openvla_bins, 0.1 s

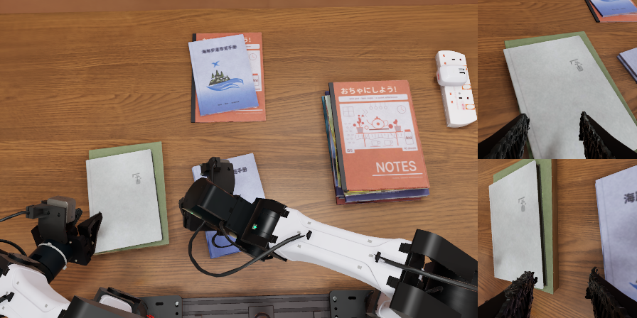R -90 92 802, -54 -6 84, 84 7 54, 40. L -300 114 796, 27 -52 81, 96 14 -23, 40. Camera 897, 0 -32 -95

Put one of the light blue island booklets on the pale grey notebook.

134 127 129 134 129 127 116 137 127 129 128 128 123 116
